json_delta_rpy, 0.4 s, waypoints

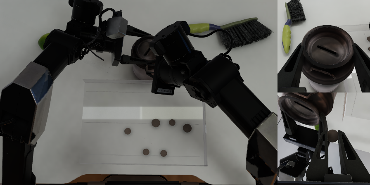R 340 -17 185, 33 45 -83, -94 13 -30, 18. L 406 -7 151, -10 -96 -26, -99 10 0, 67. Camera 103 1 876, 25 1 -97, 0 -100 -1

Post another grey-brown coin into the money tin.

{"right": {"position": {"x": 33.1, "y": -13.5, "z": 6.7}, "rotation": {"roll": 9.1, "pitch": 8.4, "yaw": -12.3}, "grip": 0.04}, "left": {"position": {"x": 0.8, "y": -0.2, "z": 0.0}, "rotation": {"roll": 0.5, "pitch": 0.3, "yaw": 0.2}, "grip": 0.62}}
